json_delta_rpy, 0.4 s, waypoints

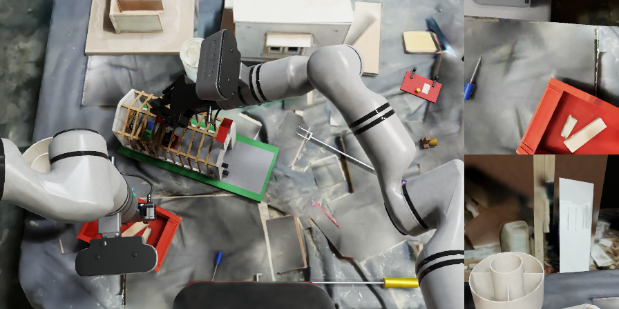R 425 134 184, 8 84 -54, 100 -9 2, 11. L 241 177 122, 2 5 -100, -7 100 5, 32. Camera 108 2 853, 32 1 -95, 0 -100 -1

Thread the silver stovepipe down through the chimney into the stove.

{"right": {"position": {"x": 0.5, "y": -0.3, "z": -13.2}, "rotation": {"roll": -0.2, "pitch": 0.1, "yaw": -0.1}, "grip": 0.00}, "left": {"position": {"x": 0.1, "y": -0.2, "z": 0.1}}}
